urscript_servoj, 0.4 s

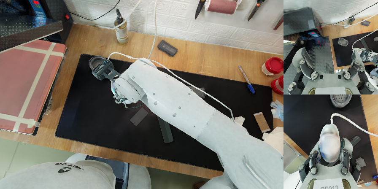R joints 24 -57 -20 -103 19 4 64, 416 -42 110, 16 30 -94, 88 -48 0, 59. L joints 117 64 -121 -71 -58 8 -62, 559 236 388, 54 -8 -84, -14 -99 0, 126. Camera 202 -162 774, 30 6 -95, 21 -98 0
servoj([0.4148, -0.9879, -0.3505, -1.7965, 0.3241, 0.0719, 1.1184]) # right
rq_move(136) # right
servoj([2.0467, 1.1255, -2.1185, -1.2427, -1.0064, 0.1354, -1.0854]) # left
rq_move(0) # left

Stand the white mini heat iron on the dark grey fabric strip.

servoj([0.4798, -0.7648, -0.3847, -2.0283, 0.2918, 0.0838, 1.1382]) # right
rq_move(217) # right
